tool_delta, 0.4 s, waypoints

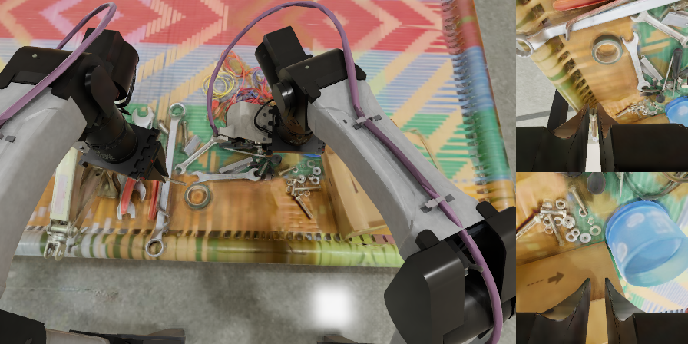R 89 585 262, -5 99 14, 3 -14 99, 13. L -164 549 193, 0 100 -2, 32 2 95, 8. Camera 703, 0 94 34, 100 0 0

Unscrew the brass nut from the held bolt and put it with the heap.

R488496447511510529499 L478512507498500500492
